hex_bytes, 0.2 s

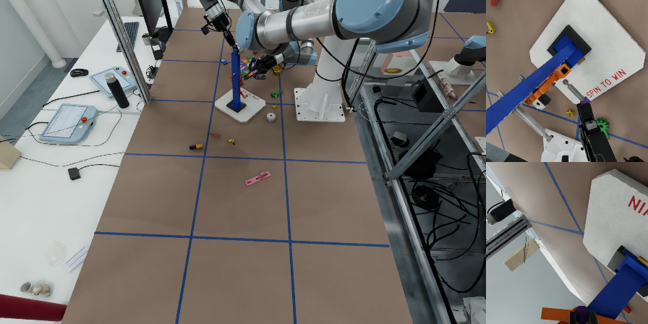R 25 857 1165, -83 35 -44, 54 70 -47, 15. L -35 720 1202, 51 80 -31, -2 38 93, 28. Camera 1006, 0 82 57, 100 0 0

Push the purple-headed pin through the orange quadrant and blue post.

7FE8078267A77F17C0FFE800800800800800800AEC
